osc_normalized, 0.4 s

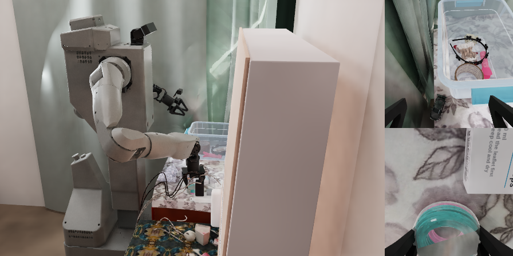R 390 -235 22, 1 0 -100, 96 27 1, 57. L 278 289 226, 84 -6 -53, -8 -100 -1, 89. Camera 560 -1747 873, -11 93 -34, 99 12 0

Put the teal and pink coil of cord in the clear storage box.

[-0.006, 0.011, 0.159, 0.001, 0.007, -0.001, 0.63, 0.000, 0.000, 0.000, 0.000, 0.000, 0.000, -0.98]
